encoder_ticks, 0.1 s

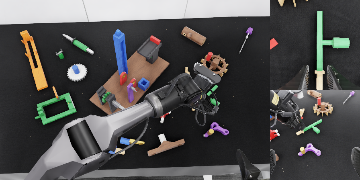R joints -3 -3 -28 7 64 -4, 101 -283 188, 88 9 -47, 8 -100 -4, 101. L joints -62 139 -125 6 53 -16, 306 -205 41, 27 -39 -88, -73 -68 7, 25. Camera 2 -3 704, 47 0 -88, -4 -100 -2
2010,2018,1724,2128,2772,1997,101,1348,3624,622,2117,2648,1863,25

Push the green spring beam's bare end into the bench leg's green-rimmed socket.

2010,2018,1724,2128,2772,1997,101,1347,3637,604,2118,2651,1867,24
